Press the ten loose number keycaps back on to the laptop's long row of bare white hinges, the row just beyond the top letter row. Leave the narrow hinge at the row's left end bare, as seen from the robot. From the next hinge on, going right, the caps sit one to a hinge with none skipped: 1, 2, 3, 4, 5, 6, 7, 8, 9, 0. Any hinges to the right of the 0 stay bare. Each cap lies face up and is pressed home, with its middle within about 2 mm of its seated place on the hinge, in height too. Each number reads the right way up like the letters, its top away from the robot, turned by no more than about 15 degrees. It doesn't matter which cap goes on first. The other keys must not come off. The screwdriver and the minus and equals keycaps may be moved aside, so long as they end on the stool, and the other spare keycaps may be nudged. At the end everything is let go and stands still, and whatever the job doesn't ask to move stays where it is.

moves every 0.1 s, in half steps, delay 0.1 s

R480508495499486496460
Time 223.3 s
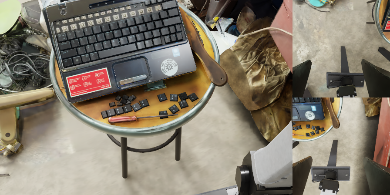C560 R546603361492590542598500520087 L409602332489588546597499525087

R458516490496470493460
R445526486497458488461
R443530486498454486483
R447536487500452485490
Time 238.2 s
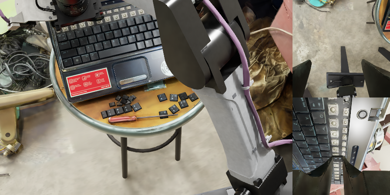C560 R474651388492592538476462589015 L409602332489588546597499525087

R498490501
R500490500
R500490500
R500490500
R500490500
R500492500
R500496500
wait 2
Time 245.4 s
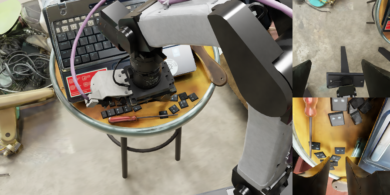C560 R510675353502600502468499595025 L409602332489588546597499525087

R474486513503498510500
R475482515505498511500
R475482515505498511500
R475482515505498511500
R474482513505498511500
R476482512504498509500
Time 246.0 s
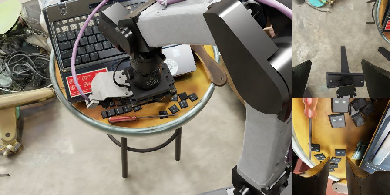C560 R510676353502600501468500595025 L409602332489588546597499525087

R482484509504498507500
R487488505503498505500
R492492502
R494492502
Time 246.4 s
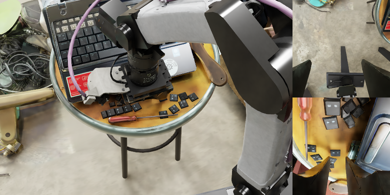C560 R508675354499600502467498595025 L409602332489588546597499525087

R497492503
R499494502
R499496502
hold
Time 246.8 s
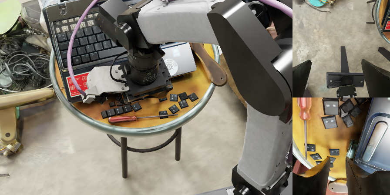C560 R508674355498600503467497594025 L409602332489588546597499525087

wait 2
R503508497497500497500
R505514495495500495500
R507520494494500493500
R507522494494500493500
R508528492492500492500
R510530489489500490500
R510530489489500490500
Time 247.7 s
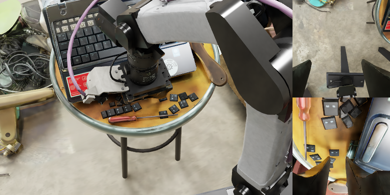C560 R508675354499600502467498594025 L409602332489588546597499525087

R510526491492500492500
R510522491492500494500
R508520492494500493500
R508520490494500493500
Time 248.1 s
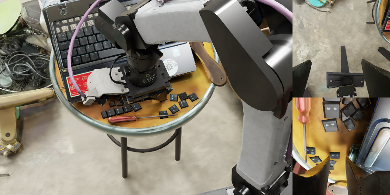C560 R508676354500600500467500594025 L409602332489588546597499525087

R508520490492500494500
R510520491492500494500
R508516492495500495494
R505508495497500497494
R505508495497500497487
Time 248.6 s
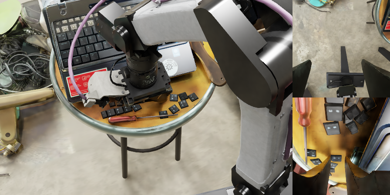C560 R509678354502600499467502594022 L409602332489588546597499525087

R505508495497500497490
R505508495498502499494
R505508495498502499495
R504508493498500499495
R504506493498500499495
R505506495498500499504
R505508495
R504508493
R504506493
R501500498500500500500
R499494502502500501500
R495484505505500505500
R492472508508500508500
R484432519515502509500
R474392527521502509500
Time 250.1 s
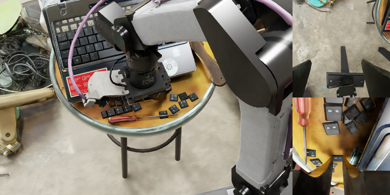C560 R509677354502600499467502594015 L409602332489588546597499525087

R453368556530504513500
R437366576537506515500
R435382585537508513500
R437394585533510508500
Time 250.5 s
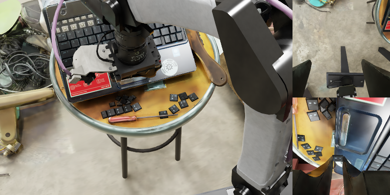C560 R500659364495599511468487594015 L409602332489588546597499525087

R443420581528510505500
R449440573525510502500
R457450565523510502500
R457456563523508502500
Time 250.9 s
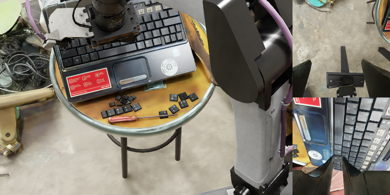C560 R490650376493597523471476593015 L409602332489588546597499525087

R458462561521508503500
R463470555519508501500
R469474545517508502500
R482476527513506501500
